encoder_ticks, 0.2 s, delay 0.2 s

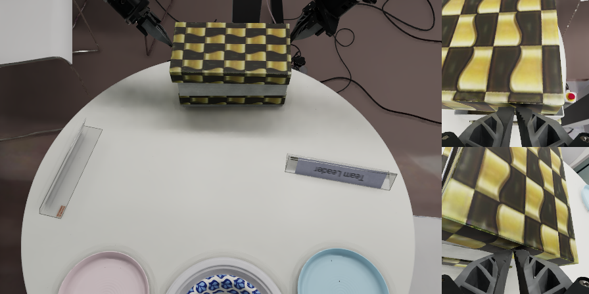R joints -40 14 4 -126 14 -16 20, 306 -205 166, 41 66 -63, 84 -1 54, 0. L joints -49 -49 80 -124 -73 -6 -21, 305 94 178, 4 -59 -80, -100 -2 -4, 0. Camera 964 -94 803, -50 1 -87, 2 100 0
1595,2202,2095,612,2209,1863,2273,0,1492,1496,2961,640,1219,1981,1809,0

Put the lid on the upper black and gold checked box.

1591,2201,2088,612,2190,1836,2263,0,1465,1515,2985,592,1231,1987,1850,1
